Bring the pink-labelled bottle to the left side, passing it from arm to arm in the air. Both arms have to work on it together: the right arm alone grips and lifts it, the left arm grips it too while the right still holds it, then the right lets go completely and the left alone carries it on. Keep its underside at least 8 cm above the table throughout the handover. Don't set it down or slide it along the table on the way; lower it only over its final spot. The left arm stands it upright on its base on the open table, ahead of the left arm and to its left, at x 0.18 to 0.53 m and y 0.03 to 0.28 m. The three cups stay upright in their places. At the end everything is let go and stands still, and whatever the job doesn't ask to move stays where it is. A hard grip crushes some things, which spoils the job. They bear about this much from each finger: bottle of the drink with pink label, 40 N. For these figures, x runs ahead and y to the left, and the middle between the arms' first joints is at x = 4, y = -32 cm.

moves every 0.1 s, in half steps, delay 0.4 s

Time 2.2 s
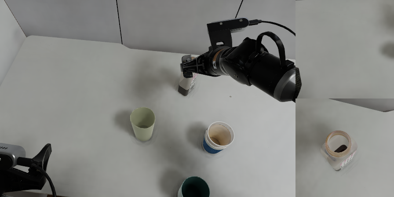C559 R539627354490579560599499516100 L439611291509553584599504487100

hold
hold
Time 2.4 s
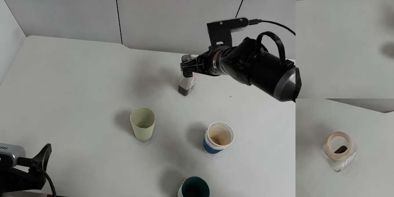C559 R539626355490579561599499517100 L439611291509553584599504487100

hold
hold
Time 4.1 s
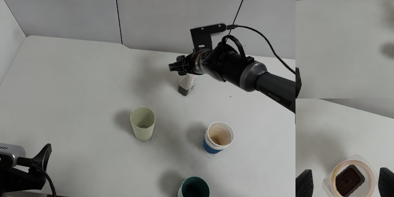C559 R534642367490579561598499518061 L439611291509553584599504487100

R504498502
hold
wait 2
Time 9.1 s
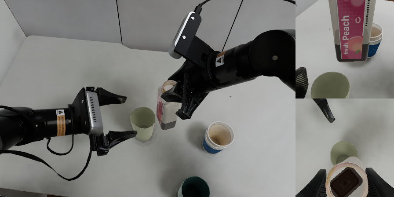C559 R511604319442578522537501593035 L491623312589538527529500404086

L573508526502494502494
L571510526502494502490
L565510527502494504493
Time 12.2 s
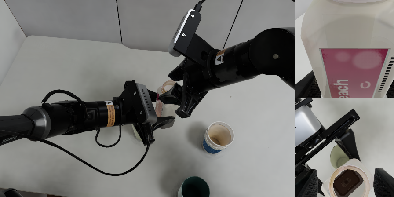C559 R511604319441578523537501593052 L514627319587540529531500405057

R579472471507528511540 L389504548498468500500
R561478483507528511534 L371508556498464500500
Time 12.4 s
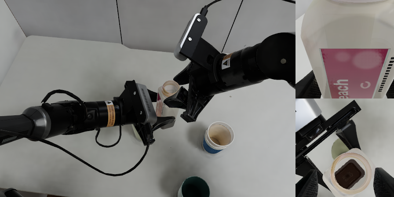C559 R515604317442578523539502592052 L514627319588539529531500405057

R549482489507526511514 L361508558498462500500
R530486499507518509505 L359506558498460500500
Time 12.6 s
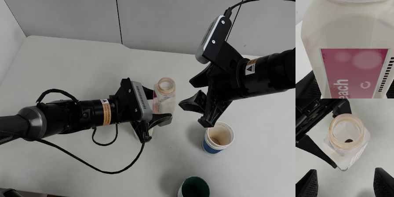C559 R523601314442577528544501590059 L510625321587538532535501406057

R519492504507510505500 L357506558498460500500
R509494509506506501500 L357506558496460500500
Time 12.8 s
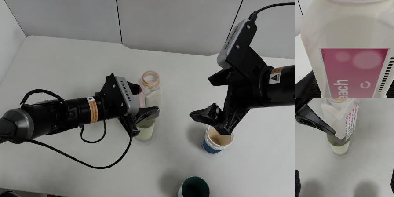C559 R529599311442575532550501587091 L501625326583537541543501410057

R507494507504504502500 L357506558496460500500
R505494508504504502500 L358508560496460498500
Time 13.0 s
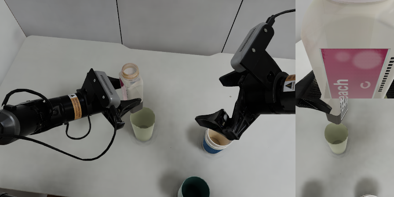C559 R532598309442573536555502584099 L489625331578537550553501415057

R505494508506504501500 L358506564498460498500
R505494506 L356506564498458498500
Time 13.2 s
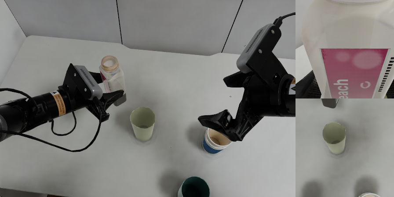C559 R533598309442572538557502582099 L478625337572537559563501422057

R505496506 L354506564498458498500
L354506564498458498500
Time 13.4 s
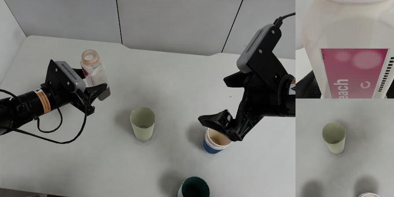C559 R533598309442572538557502582099 L466625341565537566571501430057

L352508565498458498500
L350510567496456498500
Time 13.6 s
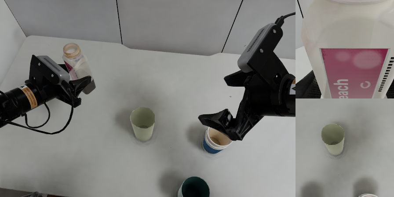C559 R534598309442571540557501582099 L455625347557537573579501438057

L344514567496454498500
L358544560496456498500
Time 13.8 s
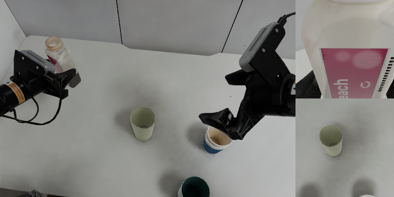C559 R534597310442571541558500582099 L443625352549537579585501447057

L371574550496460498500
L411606532496472500500
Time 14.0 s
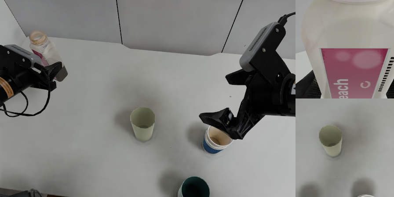C559 R534597310443571541558500581099 L433625357541537584590501456057

L443622516496482502500
L470616505498490502500
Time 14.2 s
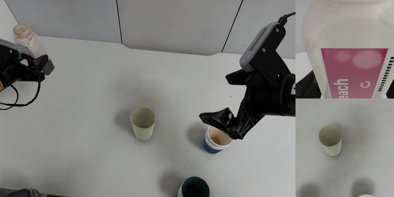C559 R534597310443571541558500581099 L421625363531537588594500466057

L486606498
L493592495
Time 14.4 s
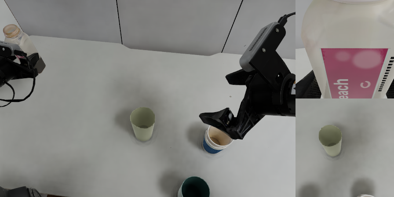C559 R534597310443571541558500581099 L412632367524537590597499475057

L497582494
L497568494
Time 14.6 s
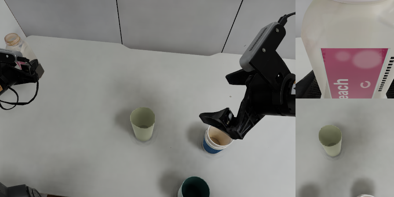C559 R534597310443571541558500581099 L408642369520539590598499479057

L497556492
L497542494
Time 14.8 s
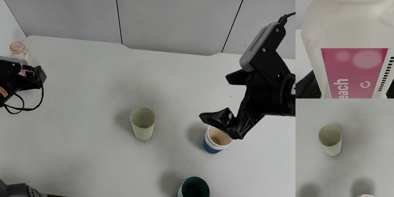C559 R534597310443571541558500581099 L408650369519539590598500480057

L498534496
L496520496
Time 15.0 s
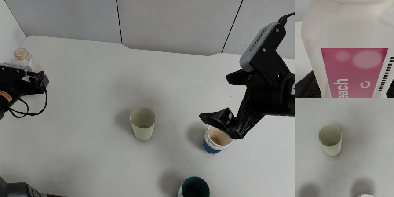C559 R534597310443571541558500581099 L407656369519538590598500480057

L496512498
L496508498500498500520
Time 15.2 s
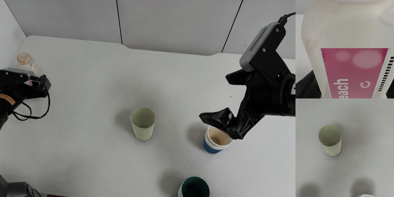C559 R534597310443571541558500581099 L407660368518539590598500480057

L496508498500498500520
L496510496498498500513
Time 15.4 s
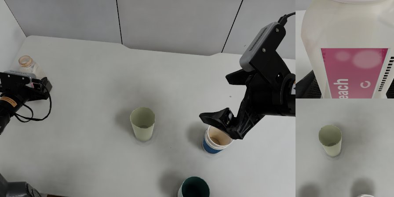C559 R534597310443571541558500581099 L407662368518539590598499480057

L497514494
L497514494
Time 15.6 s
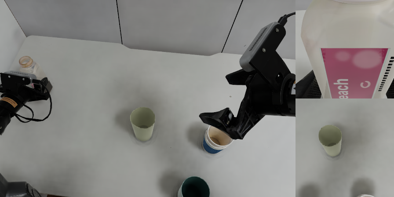C559 R534597310443571541558500581099 L407662368518538591598499480061

L497512494
L500508496
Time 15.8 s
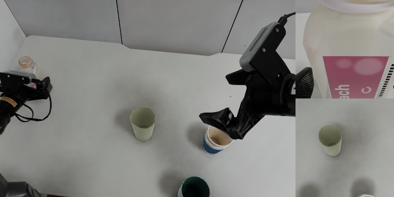C559 R534597310443571541558500581099 L407662369518537591598500480076

L500506496
L502506496
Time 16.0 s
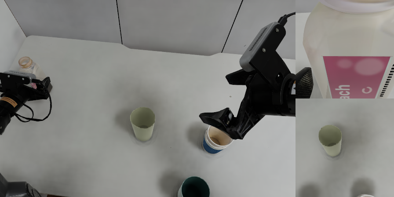C559 R534597310443571541558500581099 L407662369518537591598500481077

L502504498
L502504498
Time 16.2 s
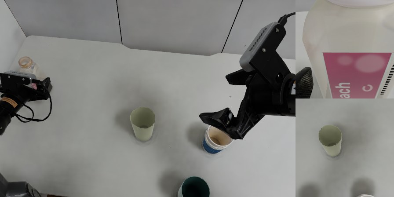C559 R534597310443571541558500581099 L407662368518537591598499481077

hold
hold
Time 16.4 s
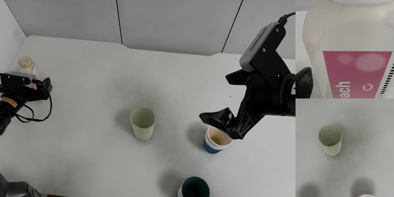C559 R534597310443571541558500581099 L407663368518538591598499481077

L495490472498500500523
L490478447496500500523
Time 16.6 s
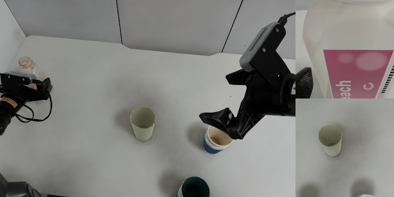C559 R534597310443571541558500581099 L407663368518538591598500481077

L485454423494502501512
L484434413494502503500
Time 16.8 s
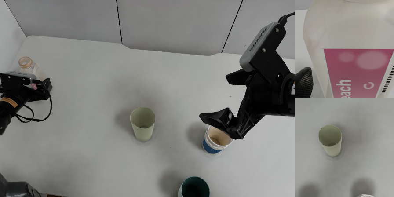C559 R534597310443571541558500581099 L407663368518538591598500481077

L487426421494504503500
L490424429492502501500
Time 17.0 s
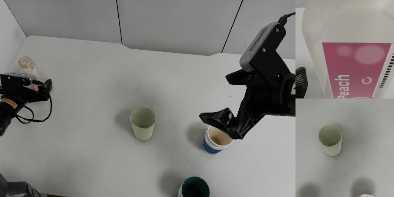C559 R534597310443571541558500581099 L407663366517539590598499482093

L494432444492502501500
L497442454492502501500
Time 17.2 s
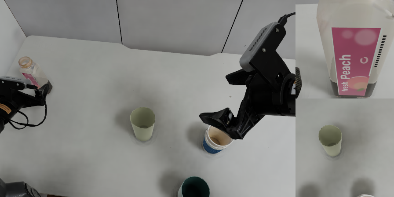C559 R534597310443571541558500581099 L405660360517541590598499482099

L501464472
L502482486
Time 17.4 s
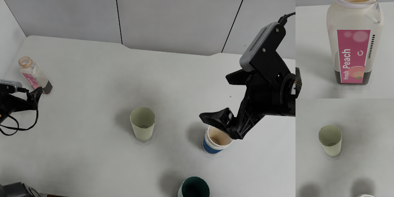C559 R534597310443571541558500581099 L404653353517542589598500482099

L501494494
L502496496
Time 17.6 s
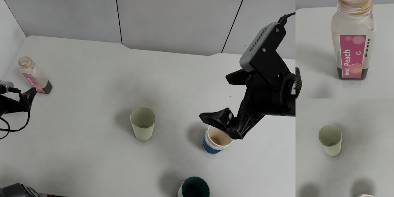C559 R534597310443571541558500581099 L403648349517544588598500481099

L500496496
L500496496
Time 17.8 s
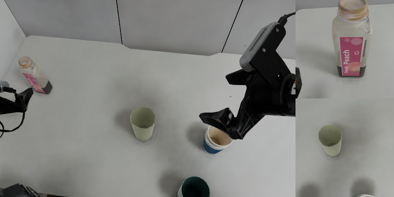C559 R534597310443571541558500581099 L403645347517545588598500481099

L500496498
hold
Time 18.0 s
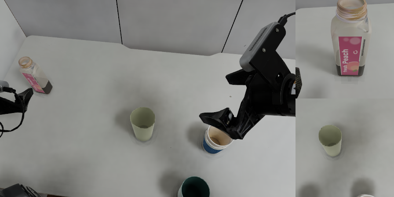C559 R534597310443571541558500581099 L403645347517546587598500481099

hold
hold
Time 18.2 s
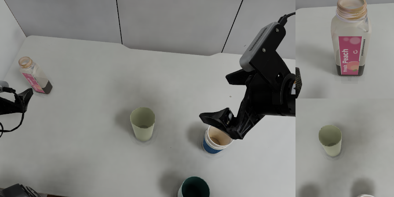C559 R534597310443571541558500581099 L403645346517546587598500481099

hold
hold
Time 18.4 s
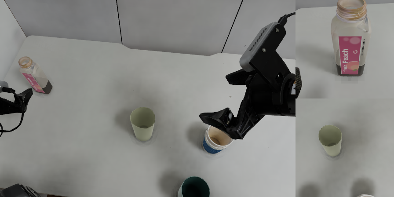C559 R534597310443571541558500581099 L403644346517546587598500481099

hold
hold
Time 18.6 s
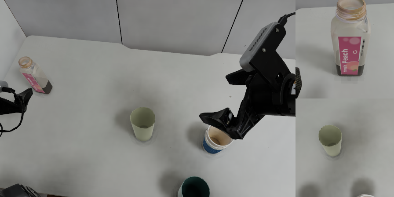C559 R534597310443571541558500581099 L403644346517546587598500481099

hold
hold
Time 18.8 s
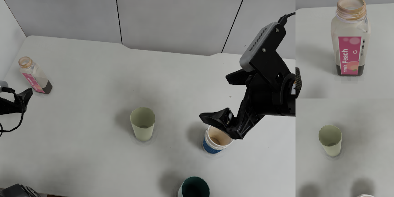C559 R534597310443571541558500581099 L403644346517546587598500481099

hold
hold
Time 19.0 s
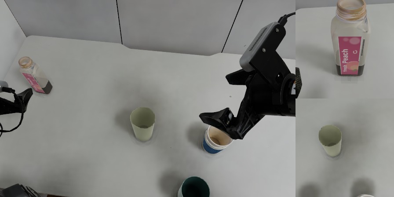C559 R534597310443571541558500581099 L403644346517546587598500481099

hold
hold
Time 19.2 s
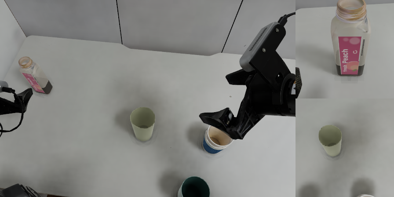C559 R534597310443571541558500581099 L403644346517546587598500481099

hold
hold
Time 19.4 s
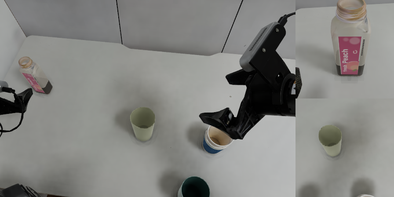C559 R534597310443571541558500581099 L403644346517546587598500481099

done
